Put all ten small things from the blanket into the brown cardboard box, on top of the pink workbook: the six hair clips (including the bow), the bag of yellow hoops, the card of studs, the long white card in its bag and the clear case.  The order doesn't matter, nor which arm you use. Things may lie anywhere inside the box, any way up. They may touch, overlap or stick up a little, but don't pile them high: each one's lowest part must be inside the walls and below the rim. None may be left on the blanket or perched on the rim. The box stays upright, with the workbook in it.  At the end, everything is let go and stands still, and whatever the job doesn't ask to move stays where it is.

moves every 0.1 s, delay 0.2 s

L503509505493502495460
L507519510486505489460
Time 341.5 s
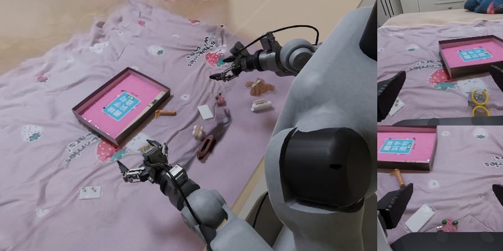C552 R521676452429557542551499586101e668639420 L456675366433527569572500569100e558648240

L508516515482507487469
L508516517480508486488
L507512519479509485500
L505513518478509485500e311430490
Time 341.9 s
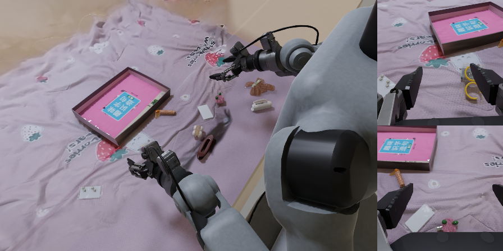C552 R521676452429557542551499586101e668639420 L460688370449559562578502563060e542649242

L508529508469511482500e304406515
L506540498463511480500e321394546
L496542486460509482500e349388562
L487541478460507484500e375385573
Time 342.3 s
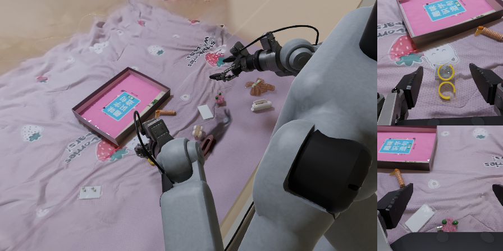C552 R521676452429557542551499586101e668639420 L469690385471575559586494551060e500638248

L478531471468503491500e414405556
L469518468476499497500e446427536
L468507474485498501500e473454517
L481500491496499503500
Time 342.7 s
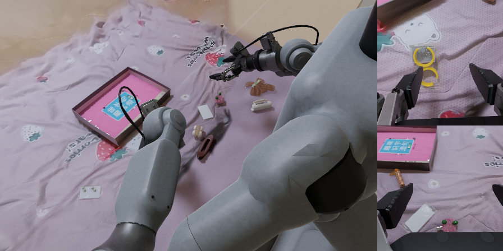C552 R521676452429557542551499586101e668639420 L470701381488593534589495546060e471619263

L499502498
hold
hold
hold
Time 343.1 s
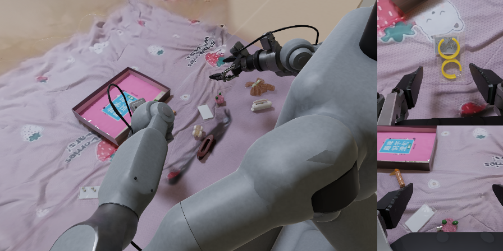C552 R521676452429557542551499586101e668639420 L465701379485594531589499547060e466611267

L502510503
L504520507
L505528506
L503530503499499500500e493500516
L501523500e492493514
L499515499
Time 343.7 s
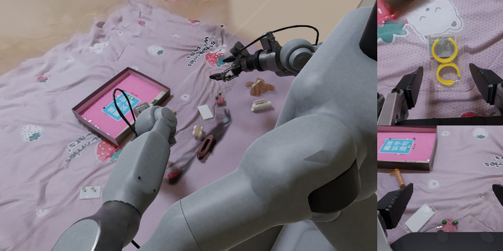C552 R521676452429557542551499586101e668639420 L467710382484594531588499547060e465613270

L498507500
L500502500
L500500501
hold
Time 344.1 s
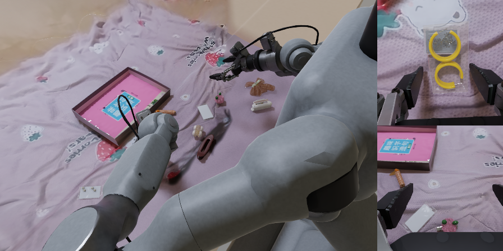C552 R521676452429557542551499586101e668639420 L466714381484594530588500547060e464612273

L500501501500500500465
L500502501500500500465
L500502500500500500476
L500501500500500499488e497493503
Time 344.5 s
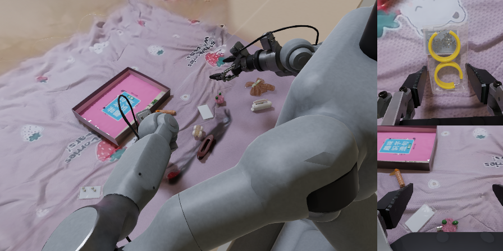C552 R521676452429557542551499586101e668639420 L466714382484594530588500547039e464612273

L500501500500500499488e497493503
L499501500500500500488
hold
L499488500
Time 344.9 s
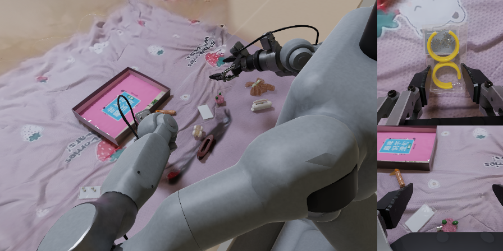C552 R521676452429557542551499586101e668639420 L467714382485594530588499547039e463610273

L499476500
L486464514501494501490
L474461525501489501490e488481522
L460470541502486501490e485485538
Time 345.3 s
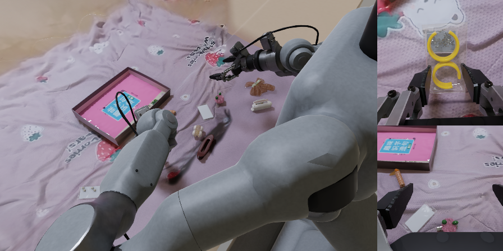C552 R521676452429557542551499586101e668639420 L465707382484595528586499551039e462608276

L449482545501484502490
L446492547500482502490
L445495548500481501490
L445497547501480501490
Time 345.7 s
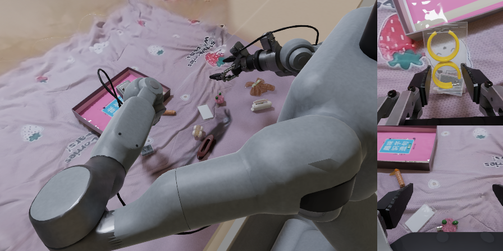C552 R521676452429557542551499586101e668639420 L449700399478594524573499569039e458606292

L443497546501480502490
L446504545500482501490
L447510543500482501490
L460521529500485501490
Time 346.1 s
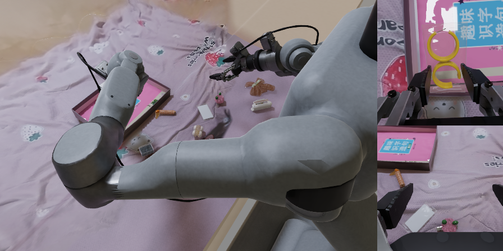C552 R521676452429557542551499586101e668639420 L429701419472594518553499585039e460609314

L473531517501488501490
L485530505500493500490
L493522499
L495509499
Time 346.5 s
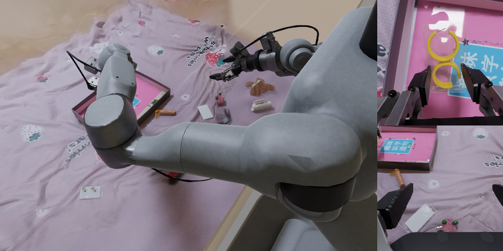C552 R521676452429557542551499586101e668639420 L419711428470594514538499592039e465614331

L498501500
L498497501
L498497501
L498497501
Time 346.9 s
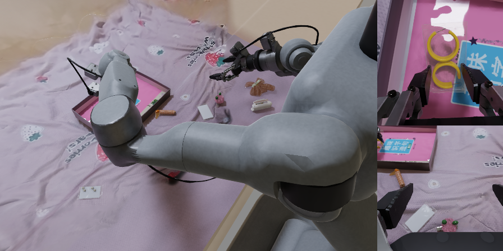C552 R521676452429557542551499586101e668639420 L418714427470594513538499593039e467616333

L497497501
L498498501
L498498501
L499499500
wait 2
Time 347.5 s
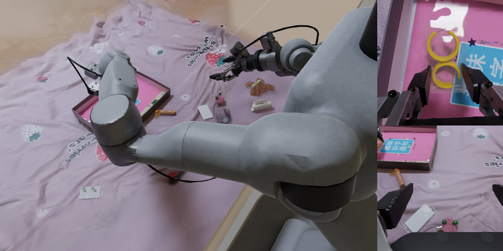C552 R521676452429557542551499586101e668639420 L418713427469594513538499593039e466615333

L500500500500500500516
L500500500500500500516
L500499500500500500512
hold
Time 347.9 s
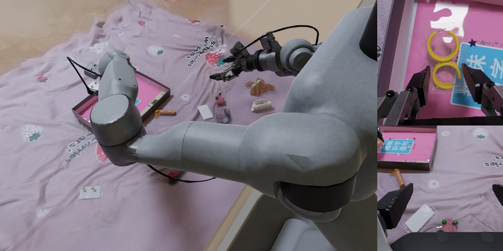C552 R521676452429557542551499586101e668639420 L418713427469594513538499593050e466615333

L500487500
L500476499
L500465489501498501500
L501461476501495500500
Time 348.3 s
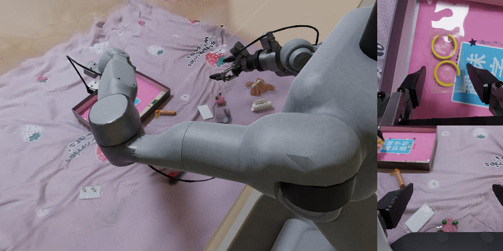C552 R521676452429557542551499586101e668639420 L418709427469594513537500593053e465613330

L503472457500493500500
L504483447501493500500
L507497439500493499500
L507502438500492500500
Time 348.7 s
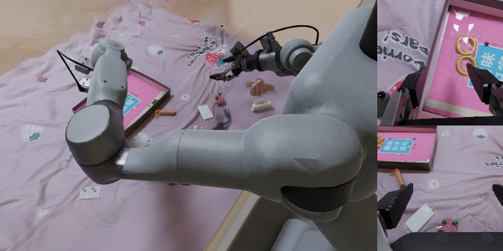C552 R521676452429557542551499586101e668639420 L417698410467594510527499596053e460609315

L508505438500491500500
L507505437500491499500
L507505437500491499500
L506504437500491500500
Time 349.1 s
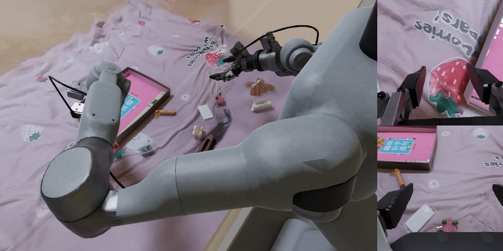C552 R521676452429557542551499586101e668639420 L418699383466594505513499599053e459608292

L506504444500492500500
L505504450500492500500
L504503464500493499500
L504503474500494499500
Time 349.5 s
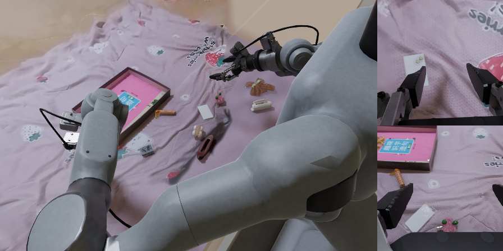C552 R521676452429557542551499586101e668639420 L419701358466594501500499600053e462606274

L502501488500497500500
L502500496
hold
hold
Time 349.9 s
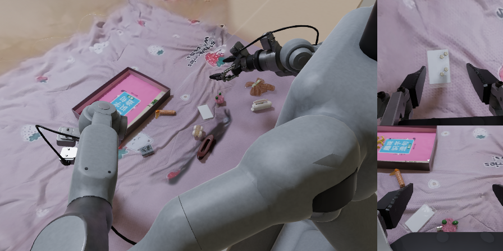C552 R521676452429557542551499586101e668639420 L419701352466594499494499600053e464605268

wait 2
L499509496
L498519491500499500500
L498527489
L499529491
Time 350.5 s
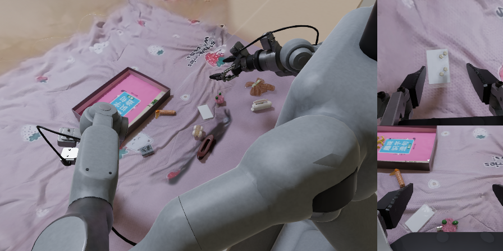C552 R521676452429557542551499586101e668639420 L419704351466594499494499600053e464606268

L500523496
L501516499
L500508501
L501504500
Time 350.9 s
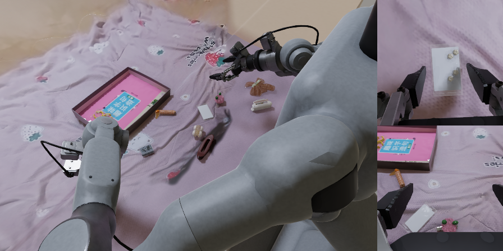C552 R521676452429557542551499586101e668639420 L418713349466594499493499600053e465608268

hold
hold
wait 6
L500501500500500500477
L500502500500500500477
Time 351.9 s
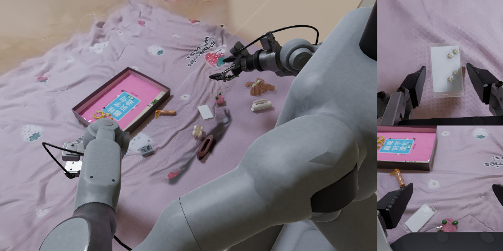C552 R521676452429557542551499586101e668639420 L419714349466594498494499600053e465609268

L500501500500500500484
L500501500500500500492
L500501500500500500493
L500500500500500500493
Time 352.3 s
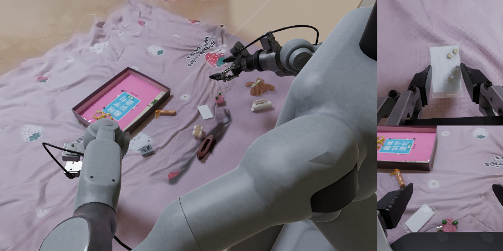C552 R521676452429557542551499586101e668639420 L419714349466594499494499600038e465608268

L500488500
L500475500
L501460515501509500490
L503453530501517501490
L508463549501521501490
L511476563501524501490
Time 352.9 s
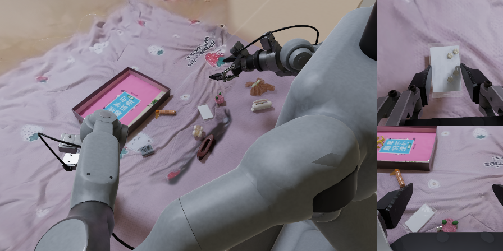C552 R521676452429557542551499586101e668639420 L420702354467594502506500600038e464606269

L514488570501527500490
L511494567501527500490
L511498565500527501490e493509538
L511498565500528501490e493506540
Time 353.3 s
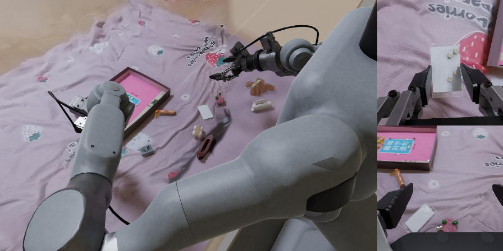C552 R521676452429557542551499586101e668639420 L427696381471594515544499590038e460605281

L513499567501527500490
L509498565500526500490
L510509562500524500490
L506516559500522502490
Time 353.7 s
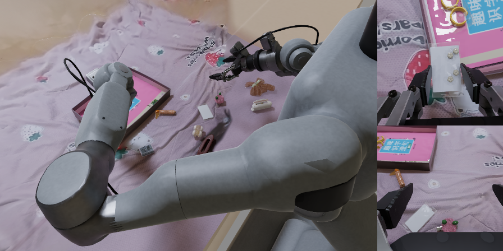C552 R521676452429557542551499586101e668639420 L435697410480594527577498564038e458605299

L501530535498518502490e502480550
L495537517498514502490e505495535
L491533501498506502490
L495524498
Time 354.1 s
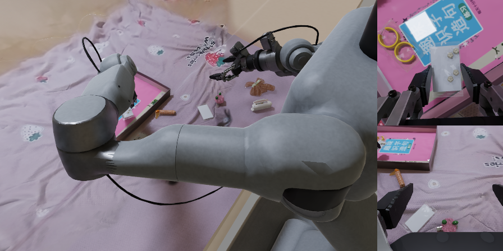C552 R521676452429557542551499586101e668639420 L438708428488594532592499539038e458599318

L498511499
L500503500e500493505
L499498501e500491504
L497497500
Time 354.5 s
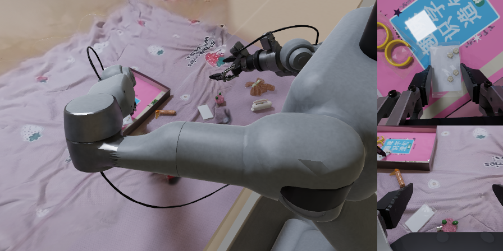C552 R521676452429557542551499586101e668639420 L438715427488594531592499539038e459601322

L498498500
L499498501
L499498501
hold
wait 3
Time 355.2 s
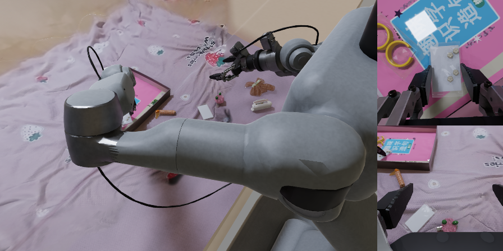C552 R521676452429557542551499586101e668639420 L437714427487594531592500538038e459599323

hold
L500500500500500500516
L500500500500500500516
L500499500500500500513
Le500482509
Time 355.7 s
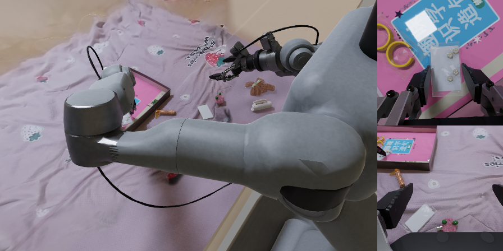C552 R521676452429557542551499586101e668639420 L437714428487594531592500538050e459598323

L501487499e499471508
L499475497
L517469491500507500500
L534469483501513499500
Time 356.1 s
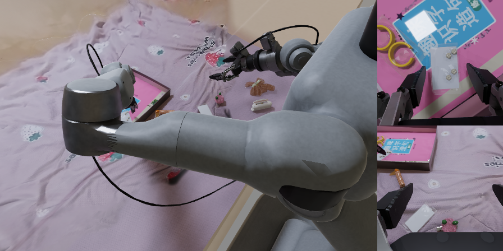C552 R521676452429557542551499586101e668639420 L437708428487594531592500538053e458591323

L553481475500518499500e497462480
L564493471500520499500e500465485
L568502466498521499500
L566505464498522498500
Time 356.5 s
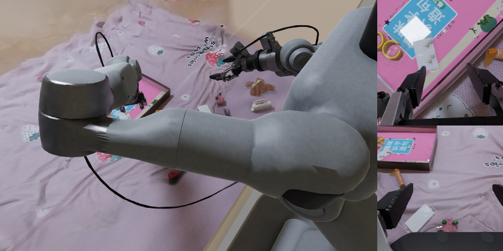C552 R521676452429557542551499586101e668639420 L455699420494594535599501515053e457580315

L567504466499523498500
L566504465499522498500
L567504465499522498500e503481500
L566504464499522498500e504482506
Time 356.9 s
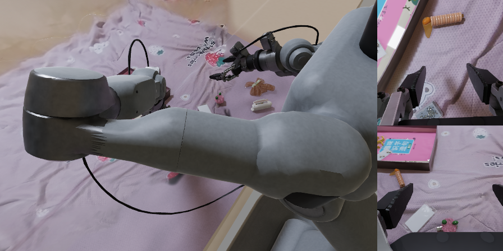C552 R521676452429557542551499586101e668639420 L481700408505594534598501481053e457573311

L560504466498521499500
L555504469498519498500
L542503476498517498500
L531503479498515498500
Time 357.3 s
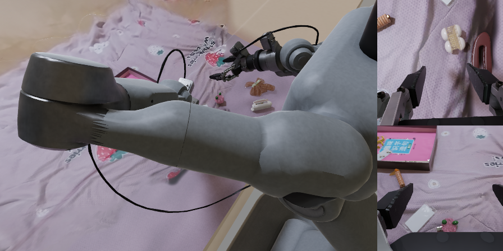C552 R521676452429557542551499586101e668639420 L504700396515594531588502452053e458569312

L515502488499507499500
L506503492e503493507
L502503494e502494506
L501502494
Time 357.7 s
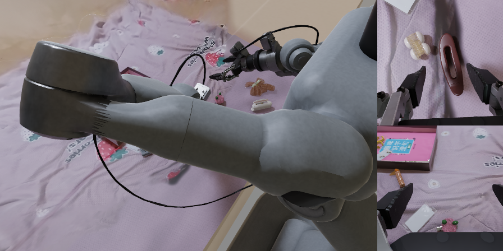C552 R521676452429557542551499586101e668639420 L512701393520594528581501441053e459567315

L501502494
L502502495
L502501496
L501500498
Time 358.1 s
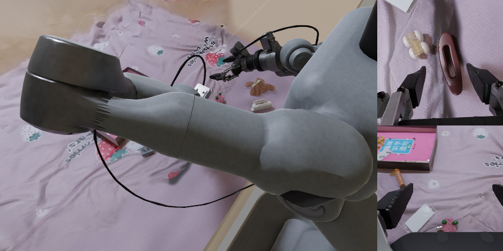C552 R521676452429557542551499586101e668639420 L512701392520594528581500441053e459566316

hold
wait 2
L504510500500498500500
L508519501500496500500
L509525499499497499500
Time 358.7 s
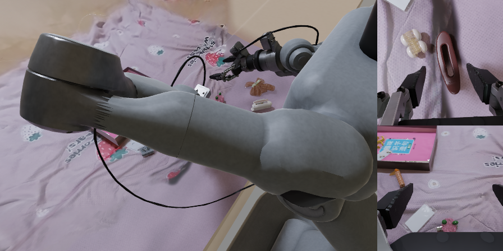C552 R521676452429557542551499586101e668639420 L512702391519594528582500442053e459568317

L506525501
L501520502
L500515500
L498508500
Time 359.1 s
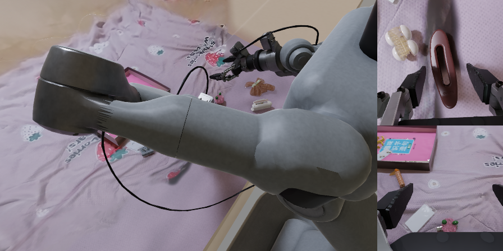C552 R521676452429557542551499586101e668639420 L515711391520594528583499444053e459574320

L499503500
hold
hold
hold
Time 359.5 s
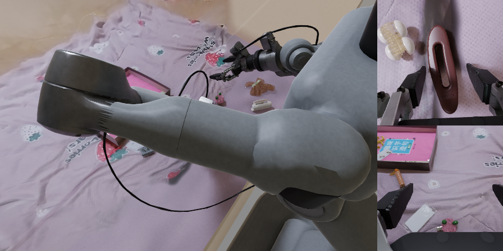C552 R521676452429557542551499586101e668639420 L515713391519594528583499444053e458576321

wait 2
L499501501500500500466
L499501501500500500466
L500501500500500500476
L501500500500500500488
L501500500500500500488
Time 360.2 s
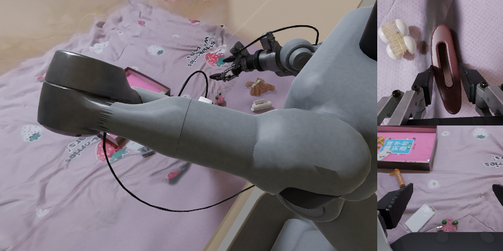C552 R521676452429557542551499586101e668639420 L515714391519594528583499445033e459575321

L501500500500500500488
L500487500
L500473500
L484460508501496500490
L470455512501493500490
L449467521501492501490
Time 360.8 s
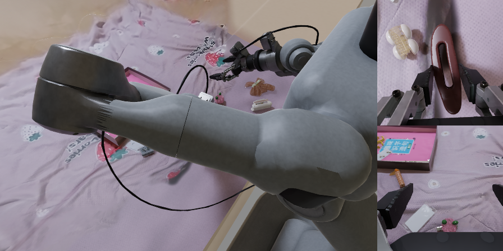C552 R521676452429557542551499586101e668639420 L513705391519594527584498446033e459570318

L437481526501491501490
L427492528501489501490
L426497527501489501490
L426499527501488501490
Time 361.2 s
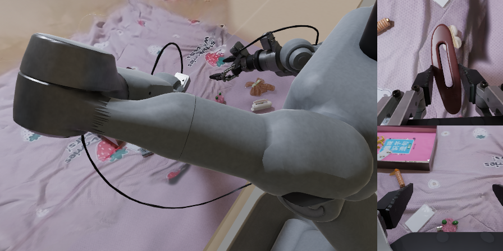C552 R521676452429557542551499586101e668639420 L492696400516594529590498457033e459564313

L427500526500488501490
L428500527500489501490
L428499527501489502490
L429505526501489501490
